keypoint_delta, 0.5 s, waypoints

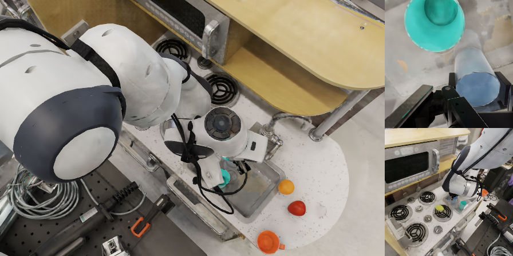R 126 906 267, 18 98 9, -46 0 89, 48. Camera 960, 0 93 37, 100 0 0

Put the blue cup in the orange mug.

R500458494479500535517500464
